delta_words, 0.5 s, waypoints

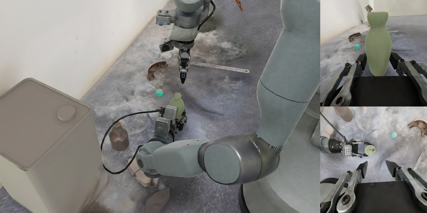R 78 679 805, 0 100 -1, 8 1 100, 55. L 61 830 787, 27 28 92, 96 0 -28, 54. Camera 890, 0 72 70, 100 0 0

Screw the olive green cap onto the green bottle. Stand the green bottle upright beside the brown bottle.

R right 17 up 23 away 26 tipaway 0 open 1 L left 29 up 20 near 19 ccw 8 close 40
